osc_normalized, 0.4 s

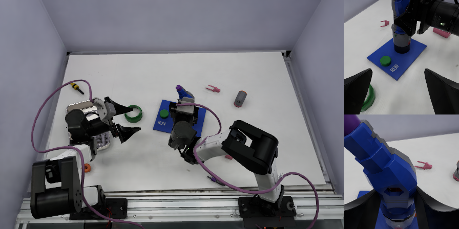R 359 -22 152, 97 -24 3, -24 -97 1, 51. L 284 179 172, 39 -92 0, -92 -39 1, 86. Camera -155 47 969, 50 -1 -87, -1 -100 1

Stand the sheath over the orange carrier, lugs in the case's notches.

[-0.005, 0.008, 0.004, 0.003, 0.008, 0.001, 0.77, 0.000, 0.000, 0.000, 0.000, 0.000, 0.000, -1.00]
